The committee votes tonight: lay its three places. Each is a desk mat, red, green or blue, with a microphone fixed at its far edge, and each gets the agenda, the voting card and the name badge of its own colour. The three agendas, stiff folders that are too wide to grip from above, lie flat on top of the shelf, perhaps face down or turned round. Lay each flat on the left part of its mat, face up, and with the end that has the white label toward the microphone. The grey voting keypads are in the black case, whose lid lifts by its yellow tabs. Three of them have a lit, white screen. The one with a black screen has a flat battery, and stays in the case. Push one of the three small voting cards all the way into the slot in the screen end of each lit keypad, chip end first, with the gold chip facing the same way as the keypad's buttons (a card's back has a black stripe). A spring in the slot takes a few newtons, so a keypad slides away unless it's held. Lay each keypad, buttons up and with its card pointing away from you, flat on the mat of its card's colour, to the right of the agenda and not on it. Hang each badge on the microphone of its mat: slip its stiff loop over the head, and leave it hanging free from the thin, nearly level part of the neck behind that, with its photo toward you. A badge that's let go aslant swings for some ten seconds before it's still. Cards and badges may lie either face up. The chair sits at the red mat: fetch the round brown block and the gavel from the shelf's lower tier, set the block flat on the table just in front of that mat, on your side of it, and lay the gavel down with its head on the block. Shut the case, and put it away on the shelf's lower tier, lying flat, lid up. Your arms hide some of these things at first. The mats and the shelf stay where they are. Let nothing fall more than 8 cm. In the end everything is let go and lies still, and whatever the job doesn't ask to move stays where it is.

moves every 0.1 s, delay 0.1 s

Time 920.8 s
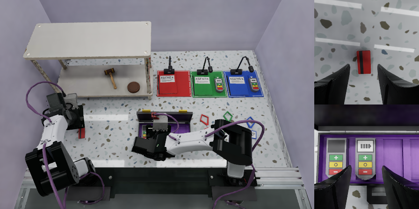C560 R496729341501558581600501498051 L400731354495589546599499513050

R499493502504500498500
R502496501502500497500
R503498501501501497500
R504500500
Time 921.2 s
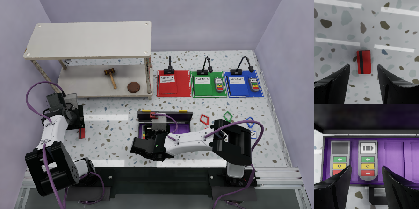C560 R495727342501555583600500498051 L400731354495589546599499513050

R503501500
R502501499
hold
hold
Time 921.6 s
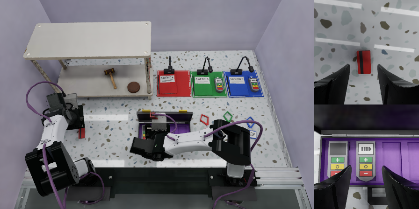C560 R496727342503555583600498498051 L400731354495589546599499513050

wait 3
R499503501 L500504500
R499506502 L500507501500499500500
R498510503 L499512501
R498512504500499501500 L499516501500498500500
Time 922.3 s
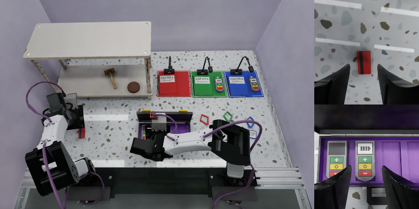C560 R496728342503555583600498497051 L400731354495588547599499513050

R499511504 L499516499
R501511504 L500517498
R504511504 L500516498
R506512505 L500516498499498500500
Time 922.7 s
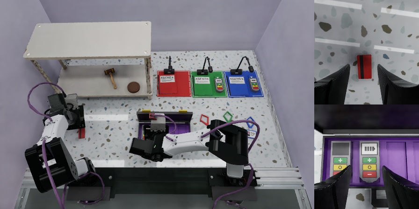C560 R494729342501555584600501498051 L399734355494588547599499514050

R506512504 L500515497
R506510504 L500515497
R506509503 L500515497500498501500
R507508503 L500514496
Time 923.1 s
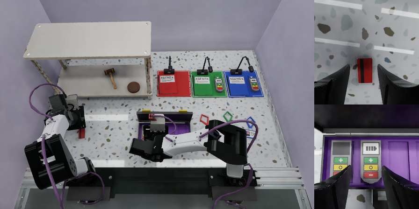C560 R494730342501555584600501499051 L399737356494588547599499515050

R508507503 L500511496
R508507502 L500508497
R507506502 L501507496
R503503501 L502508495
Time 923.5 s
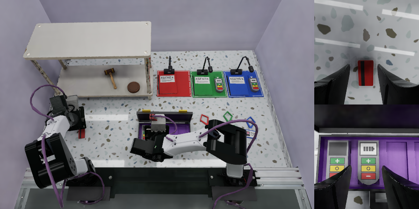C560 R496732343502555584600499498051 L398738356493588548599500516050

L502508494
L502507495
L501504497
hold
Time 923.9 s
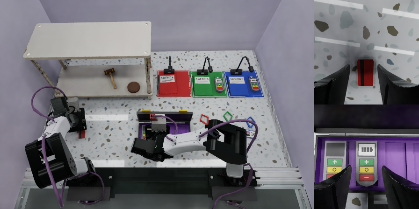C560 R496732343502555584600499499051 L399740355492588546599500517050

hold
hold
R499502499 L501502500
R499505499 L501505500
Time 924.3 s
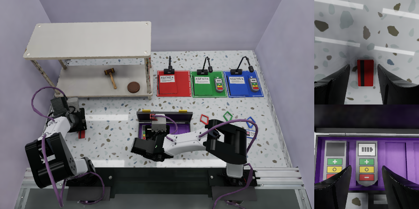C560 R496732343502555584600499499051 L399740355492588547599500517050

R499507500 L500507501
R499510500 L500507501
R499510500 L500505502
R499511500 L500503501
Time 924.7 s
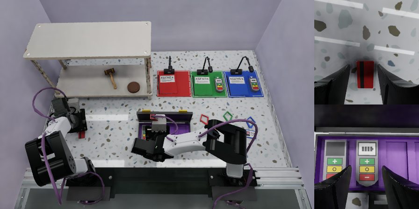C560 R496734343501555584600499499051 L399741355492588547599500517050

R499511500 L501503500
R499508500 L501503499
R499506500 L501503499
R499504500 L501503498
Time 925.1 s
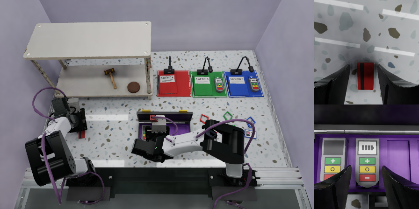C560 R496735343501555583600499499051 L399741355492588547599500517050

R499504500 L501503499
R499504500 L501503499
R500504500 L501503498
R500503500 L501503498
L501503499
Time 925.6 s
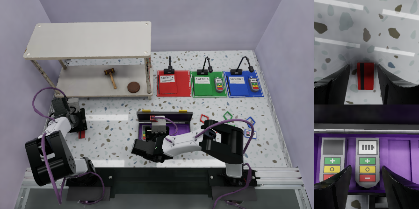C560 R495736343502555583600499499051 L399741355492588547599500517050

L501503498
L501503498
R499500500500499500460 L501503498498500499460
R499500500500499500460 L501503498498500499460
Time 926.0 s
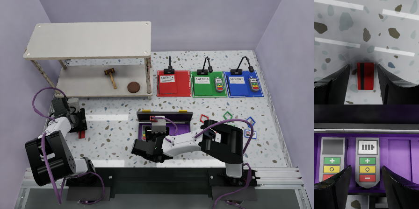C560 R495736343501555583600499499041 L399741355493588547598499517040

R500500500500499500460 L501503498498500500461
R500500500500500500461 L499503498498500500472
R500500500500500500461 L499503497498500500472
R500500500500500500461 L499503497498500500472
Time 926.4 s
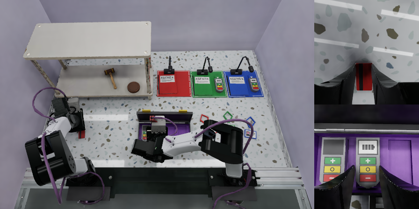C560 R495736343501555583600499499040 L399741356493588548599499517029

R500494500 L499497498
R500488500 L499491498
R500476500 L500479499
R500464500499499501490 L501467499499500499490
R499453498497498506490 L510461508502497495490
R498446497495497511490 L518459518507495492490
R498448496494495516490 L530467523508493487490
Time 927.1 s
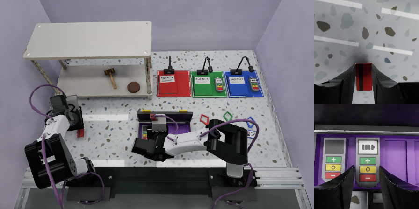C560 R496729342499558582600502501040 L400734357493588548598497519029

R498456494492494518490 L538474525509492483490
R500470493493494514490 L534477523509492484490
R501478492492494514490 L535474526511492483490
R499479493492494515490 L535470531513492482490
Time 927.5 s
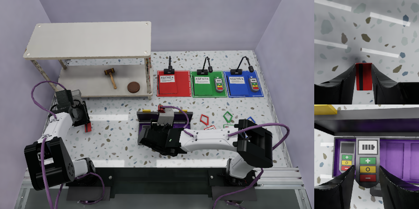C560 R497719341486562577599517504040 L410732361501587550596484525029

R498479494493494516490 L533468533514493483490
R497474495494494519490 L536464536515493483490
R495473495495494520490 L538462536515493483490
R495475494495494519490 L538461535515494483490
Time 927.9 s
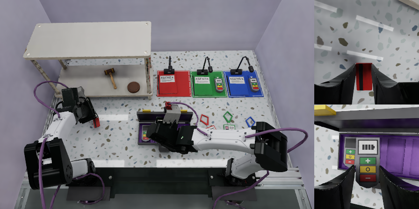C560 R499716340475565572595530507040 L421729366509582556591470529029

R496474495495494520490 L540459533515494482490
R496474496495494521490 L540457532515494481490
R497474496495495521490 L541455532516494482490
R496473496495495521490 L542452530516495481490
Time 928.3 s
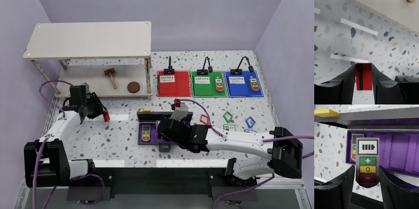C560 R501712339463565567590544507040 L433725372518576562584455531029

R495473496495494522490 L543449530517495481490
R496474496495494522490 L542448528517495481490
R497474496496495523490 L543447527517496481490
R496472495496495523490 L542446525517496481490
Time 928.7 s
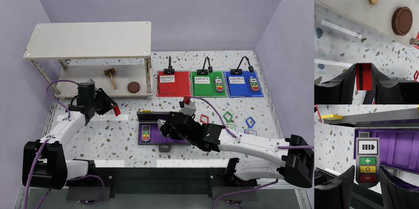C560 R504708339452562562582557506040 L446718376527568568574440530029

R495472496496495524490 L540445523516496481490
R496471497496496525490 L540444521516496481490
R497470497496496525490 L540442519517496481490
R497470497496496525490 L539441518517496481490
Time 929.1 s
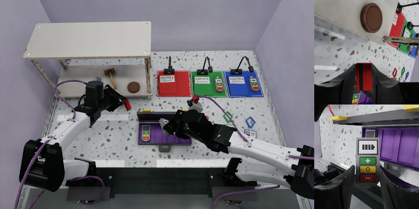C560 R507706338442556559571570504040 L459711378536558573564427526029

R498468497496496526490 L539440515517496480490
R499468497496496526490 L539440513517496479490
R499469497497495525490 L536442511516496480490
R500467497497495526490 L536444508515496479490
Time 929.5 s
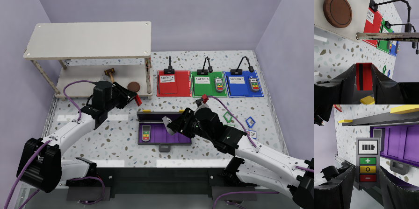C560 R510703339434549557558581499040 L472702379544545578551416519029

R501466497497495527490 L535446505514496478490
R501466497498495525490 L531450504513496479490
R503463497499494527490 L532454501512497478490
R505460497499493528490 L533459498511497477490
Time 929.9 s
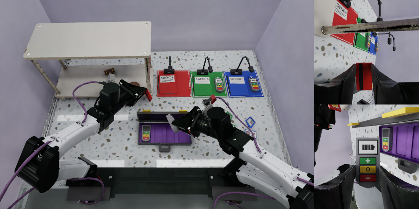C560 R514700340426539555543590493040 L483692379550529582536407511029

R505463497500493525490 L528466498509497480490
R509456496502492526490 L529468494509497478490
R509452495504490526490 L527467494509496477490
R509455494505489523490 L523470494509496479490
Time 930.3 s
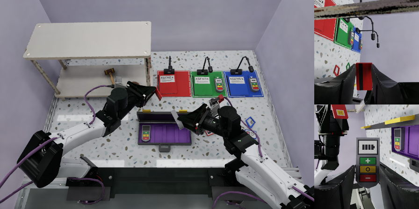C560 R519694342421525555524597490040 L494688375554517582520402507029

R509456493507489520490 L520473494508497480490
R506459490509488516490 L513473496507496482490
R505462489509488514490 L511475495507497483490
R503469489508490511490 L507477497506497487490
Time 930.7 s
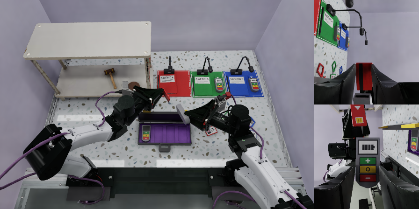C560 R523686344416511554509599493040 L501686372555507583506400505029

R499476489507491508490 L504479496505497490490
R497482489506493505490 L502481496504497493490
R496485491505494504490 L502483494504498495490
R497487493505495503490 L502486493503498496490
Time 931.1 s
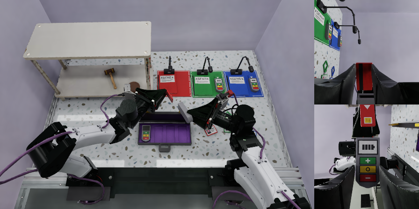C560 R524683343414506551505600496040 L504685370555503583501400503029

R498488494504496503490 L501486494503498496490
R498489495504497502490 L501486493503498497490
R499493497503498501490 L500485495503499497490
R500496499 L499485497503499497490
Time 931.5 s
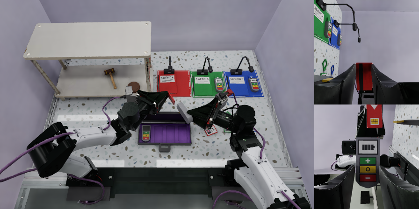C560 R523681341412503548503600499040 L505685368555503584501400503029

R500497500 L497485499503499497490
R500498501 L497485499503499497490
R500498501 L497485499504499497490
R500498501 L497485499503499497490
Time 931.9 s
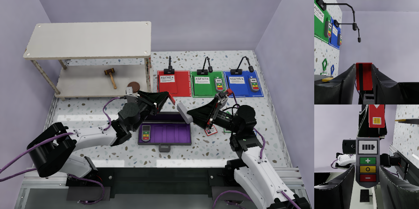C560 R523681341412502547503600500040 L505685368554503584501400503029

R500498501 L498486499503499497490
R500499501 L498488500503499497490
L500493500
L500497501
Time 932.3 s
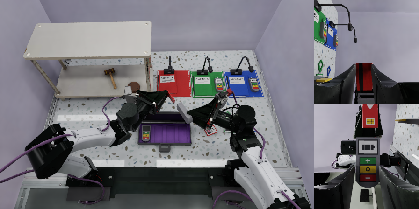C560 R523681341412502547503600500040 L504681368554499584498400501029

hold
hold
hold
L501502500
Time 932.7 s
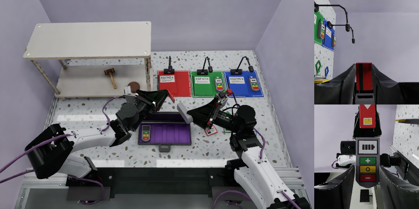C560 R523680341412502547503600500040 L504681368553498585497400500029

L501502500
L501502500
L501502500
L501502500
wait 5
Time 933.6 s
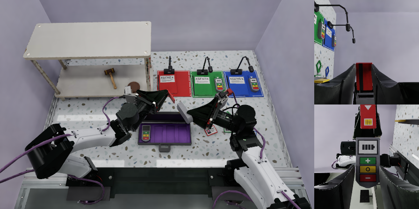C560 R523680341412502547503600500040 L504681368553499585497400500029

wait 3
L502499499
L504499497500498500490
L505498495500497500490
L506497494500496500490
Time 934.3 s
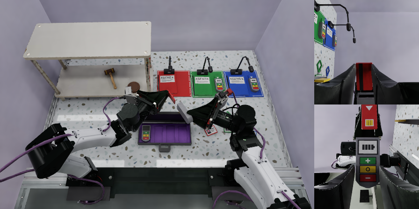C560 R523680341412502547503600500040 L506682366553499585498400500029

L503496497500496500490
L502495499500496499490
L502495499500497499490
L503495499
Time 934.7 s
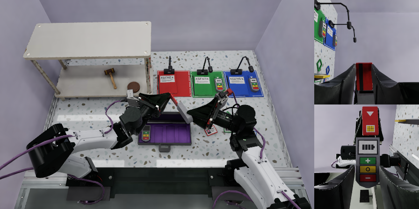C560 R523680341412502547503600500040 L507682364551499586498400500029

L503495498
L502495500
L502495501
L501495502
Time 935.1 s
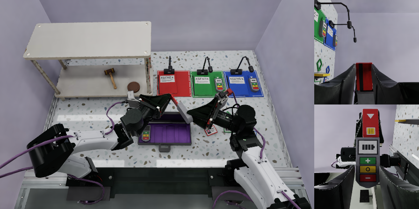C560 R523680341412502547503600500040 L507682363551499586498400500029

L501495502
L501494501
L501494501
L502494501
L502495501
L501496501
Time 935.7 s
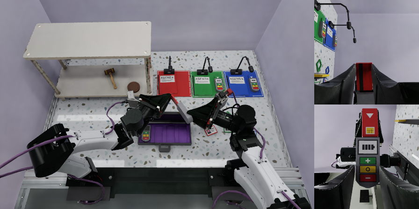C560 R523680341412502547503600500040 L507681364550498587497400500029

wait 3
L501502499
L501502498
L502502497
L503502496500501501490
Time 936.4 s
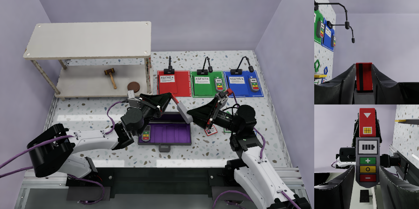C560 R523680341412502547503600500040 L508680363550498586497400500029

L503501496
L503501496500502501490
L502502497
L501501498
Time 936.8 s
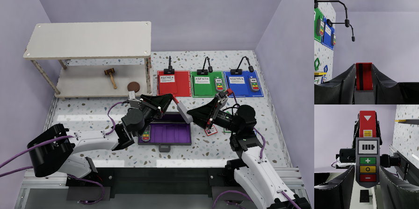C560 R523680341412502547503600500040 L508680362551499586497400500029

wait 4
L502500497
L503500495
L505500493
L507500490500503500490
L508500489500505500490
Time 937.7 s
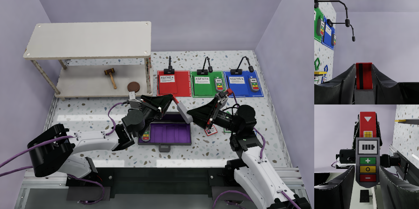C560 R523681341412502547503600500040 L510680361552499585497400500029

L507500491500505500490
L508500490500506500490
L510500487500507500490
L512500485500508500490
L514500482500508500490
L515500479500508500490
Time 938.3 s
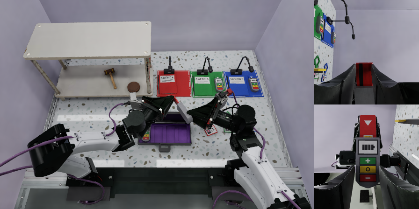C560 R523681341412502547503600500040 L510680360552499586497400500029

L516500477500508500490
L516500477500509500490
L517499474500510500490
L517499472500512500490
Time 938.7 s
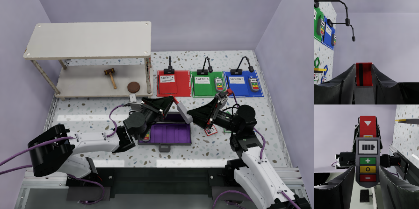C560 R523680341412502547503600500040 L509680360549499587497400500029

L516499471500512500490
L516499470500513500490
R501500502 L516500468500514500490
R501500503 L516500470501514500490
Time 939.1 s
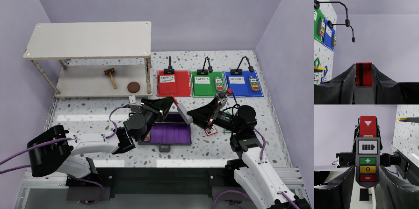C560 R523680340411502546503600501040 L509680358547499588498400500029

R501500504 L516501472501514500490
R501501505 L512502478500512500490
R501501505 L507502485500509500490
R501501505 L507502486500509500490
